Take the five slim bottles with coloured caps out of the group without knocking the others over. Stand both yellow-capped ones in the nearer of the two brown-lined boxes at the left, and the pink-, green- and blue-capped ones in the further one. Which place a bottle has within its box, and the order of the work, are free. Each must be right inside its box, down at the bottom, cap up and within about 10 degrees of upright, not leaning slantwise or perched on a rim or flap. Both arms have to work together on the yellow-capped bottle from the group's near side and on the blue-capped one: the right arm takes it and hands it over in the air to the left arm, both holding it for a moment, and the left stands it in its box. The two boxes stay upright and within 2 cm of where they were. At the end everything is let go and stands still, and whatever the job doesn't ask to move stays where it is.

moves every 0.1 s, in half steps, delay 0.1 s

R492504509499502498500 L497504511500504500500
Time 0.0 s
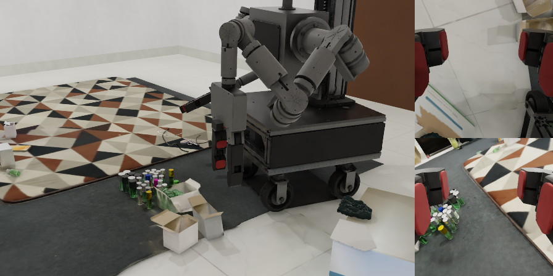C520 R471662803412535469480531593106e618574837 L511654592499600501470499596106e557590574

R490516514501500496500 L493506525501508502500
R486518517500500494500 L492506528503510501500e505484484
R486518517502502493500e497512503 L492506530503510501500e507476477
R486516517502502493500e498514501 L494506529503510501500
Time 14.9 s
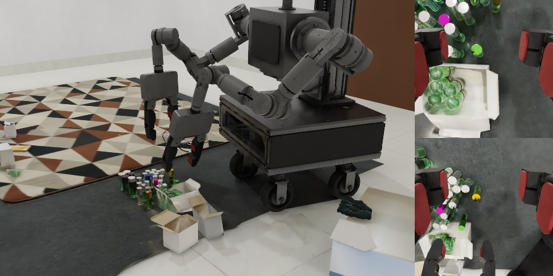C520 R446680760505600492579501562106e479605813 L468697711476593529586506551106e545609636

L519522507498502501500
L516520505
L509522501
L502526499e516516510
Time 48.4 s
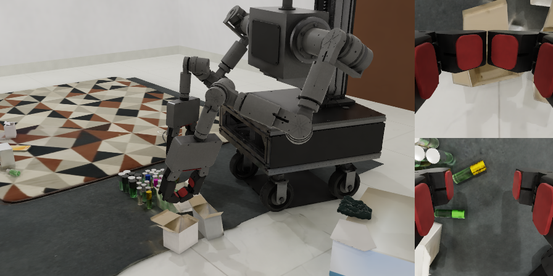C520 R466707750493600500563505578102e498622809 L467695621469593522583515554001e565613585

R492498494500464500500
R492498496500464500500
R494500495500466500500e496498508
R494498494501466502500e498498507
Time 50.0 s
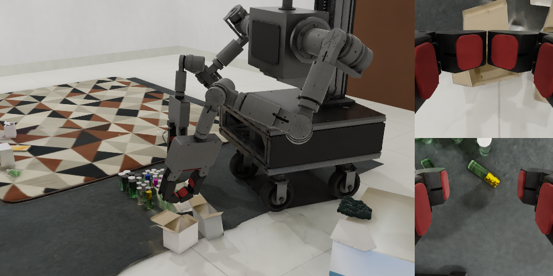C520 R460705745492599492464504593106e489615817 L467695621469593522583515554001e565613585

R494498494499466503500
R494500495501466502500
R494498494501464504500
R494498494499464504500
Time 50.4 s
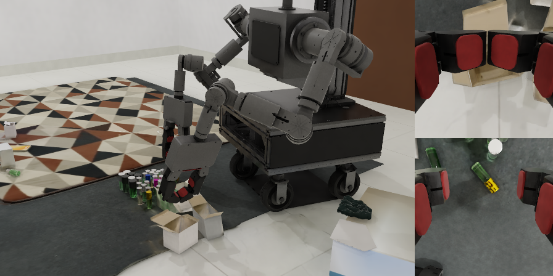C520 R459705743492599490441503581106e487614818 L467695621469593522583515554001e565613585

R492500496501466504500
R492498496501466504500
R496502495499480503500
R498508501
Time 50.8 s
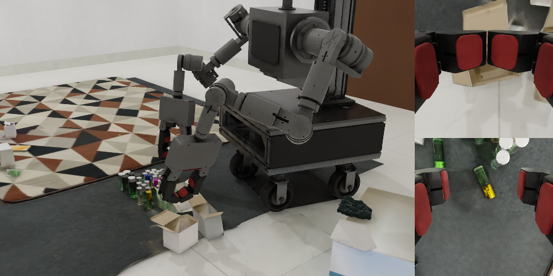C520 R458705742491599488423501564106e486612819 L467695621469593522583515554001e565613585

R498508501
R500510500
R499508498
R500508500e492490502
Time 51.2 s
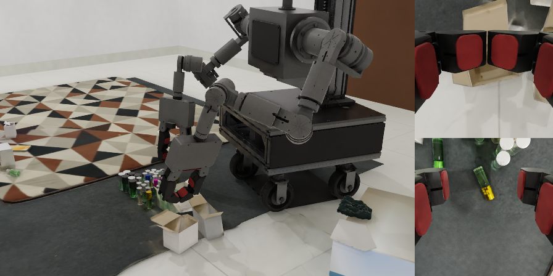C520 R458706742491599488423501563106e486612820 L467695621469593522583515554001e565613585

R500508500e491490505
R498508501
R500510500
R500508500
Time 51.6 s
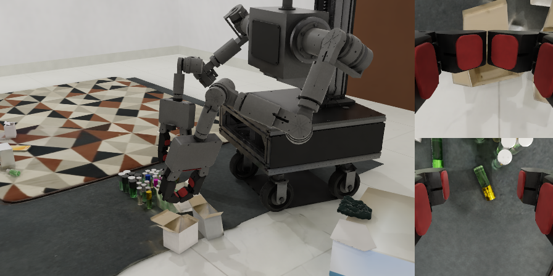C520 R458708742491599488422501563106e485611821 L467695621469593522583515554001e565613585

R500508500
R500508500
R500508500e492492502
Re492490500
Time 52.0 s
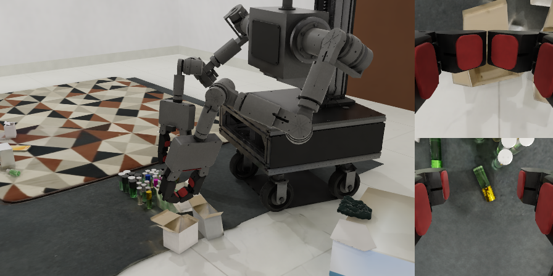C520 R458710742491599488422501563106e485611821 L467695621469593522583515554001e565613585

hold
hold
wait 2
R499512498500498500484
R499522498500498500484
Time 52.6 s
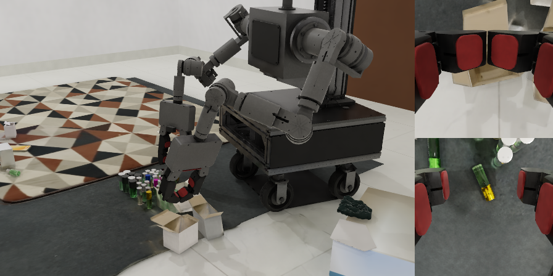C520 R458711742491599488422501563090e485611822 L467695621469593522583515554001e565613585

R499526498500498500516
R501530497
R501520497
R502520499
